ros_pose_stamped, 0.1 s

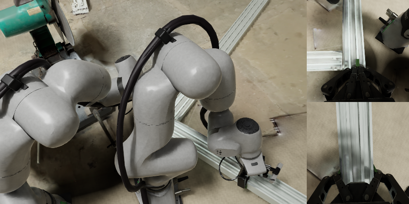R -86 -595 62, -30 -20 -93, -63 78 3, 89. L 247 -306 92, -45 -32 -83, -63 77 4, 0. Camera -254 -143 1107, 51 -14 -85, -26 -97 0
right_pose: {position: {x: -0.0859, y: -0.5950, z: 0.0623}, orientation: {x: 0.331, y: -0.926, z: 0.046, w: 0.177}}
right_gripper: {position: 0.0895}
left_pose: {position: {x: 0.2468, y: -0.3056, z: 0.0920}, orientation: {x: 0.327, y: -0.900, z: 0.079, w: 0.277}}
left_gripper: {position: 0.0000}

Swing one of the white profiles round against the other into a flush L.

right_pose: {position: {x: -0.0913, y: -0.5885, z: 0.0367}, orientation: {x: 0.329, y: -0.927, z: 0.050, w: 0.174}}
right_gripper: {position: 0.0497}
left_pose: {position: {x: 0.2519, y: -0.3099, z: 0.0714}, orientation: {x: 0.324, y: -0.901, z: 0.085, w: 0.275}}
